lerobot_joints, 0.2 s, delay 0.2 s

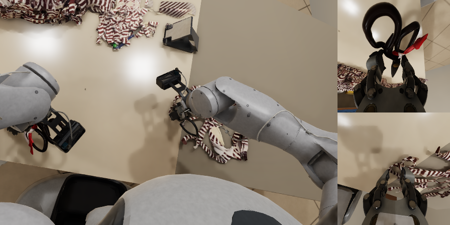R joints -17 -58 -11 -93 -14 27 65, 347 -111 18, 0 2 -100, 64 -77 -1, 30. L joints 18 -15 14 -128 67 -47 -47, 221 289 81, 0 1 -100, -90 43 0, 43. Camera 105 224 861, 26 -33 -91, 15 -91 38
{"right_j1.pos": -16.7, "right_j2.pos": -57.8, "right_j3.pos": -11.3, "right_j4.pos": -92.7, "right_j5.pos": -13.6, "right_j6.pos": 27.5, "right_j7.pos": 65.1, "right_grip.pos": 25, "left_j1.pos": 18.3, "left_j2.pos": -15.1, "left_j3.pos": 14.2, "left_j4.pos": -127.7, "left_j5.pos": 66.7, "left_j6.pos": -46.7, "left_j7.pos": -47.3, "left_grip.pos": 36}

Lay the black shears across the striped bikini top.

{"right_j1.pos": -17.3, "right_j2.pos": -66.4, "right_j3.pos": -10.8, "right_j4.pos": -88.1, "right_j5.pos": -13.1, "right_j6.pos": 31.1, "right_j7.pos": 66.3, "right_grip.pos": 0, "left_j1.pos": 18.3, "left_j2.pos": -15.1, "left_j3.pos": 14.2, "left_j4.pos": -127.7, "left_j5.pos": 66.6, "left_j6.pos": -46.7, "left_j7.pos": -47.3, "left_grip.pos": 0}
